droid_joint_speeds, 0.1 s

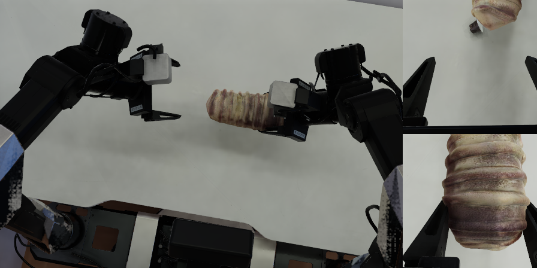R joints 25 109 -94 51 41 -58, 296 -76 144, -1 71 -71, 100 2 1, 65. L joints -22 99 -87 42 -37 46, 300 105 184, 18 -74 -65, -98 -20 -5, 97. Camera 74 14 914, 20 3 -98, 17 -99 0

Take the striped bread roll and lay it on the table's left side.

[0.12, 0.06, -0.07, -0.11, -0.06, 0.14, 0.74, -0.07, 0.24, -0.36, 0.24, -0.16, 0.09, 0.00]
